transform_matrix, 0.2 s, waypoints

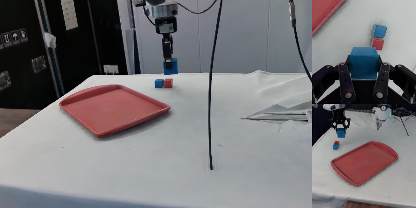R 511 -268 102, 1 -1 -100, 18 -98 1, 51. Camera 245 758 382, 29 -88 -38, -96 -27 -10
matrix: 0.983 0.182 0.005 0.511 0.182 -0.983 -0.011 -0.268 0.003 0.011 -1.000 0.102; gripper: 0.051

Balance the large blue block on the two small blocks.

matrix: 0.999 0.037 0.002 0.545 0.037 -0.999 0.000 -0.295 0.002 0.000 -1.000 0.097; gripper: 0.011
